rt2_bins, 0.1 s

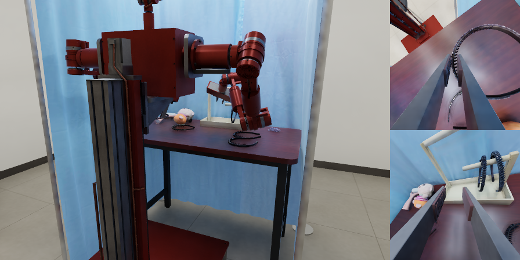R 583 -101 186, 83 31 -45, 15 -92 -36, 29. L 385 178 107, -38 18 -91, 58 81 -8, 10. Camera -867 -548 387, 89 38 -25, 39 -92 0

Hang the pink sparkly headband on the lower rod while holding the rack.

0 115 132 135 144 132 138 176 131 112 138 122 129 151 255
